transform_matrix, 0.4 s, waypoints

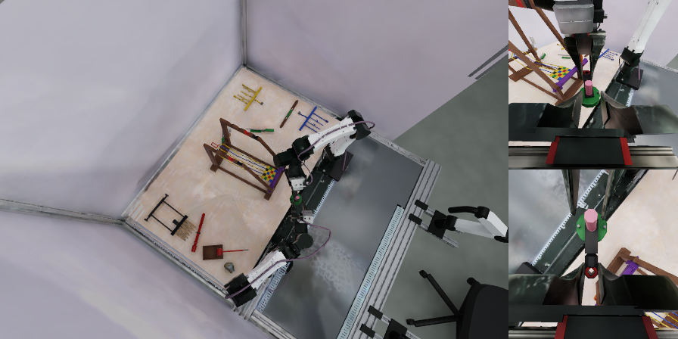R 102 -23 160, -45 54 -71, 78 63 -1, 25. L 43 47 196, 52 -85 0, -85 -52 2, 36. Camera 128 300 1298, 15 -24 -96, -84 -54 1
right matrix: -0.439 0.777 -0.451 0.102 0.556 0.630 0.543 -0.023 0.706 -0.013 -0.708 0.160; gripper: 0.025
left matrix: 0.021 -0.855 0.519 0.043 0.010 -0.519 -0.855 0.047 1.000 0.023 -0.002 0.196; gripper: 0.036

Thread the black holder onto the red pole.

right matrix: -0.439 0.777 -0.451 0.102 0.556 0.629 0.543 -0.023 0.705 -0.012 -0.709 0.160; gripper: 0.000
left matrix: 0.043 -0.825 0.563 0.039 0.020 -0.562 -0.827 0.073 0.999 0.047 -0.007 0.201
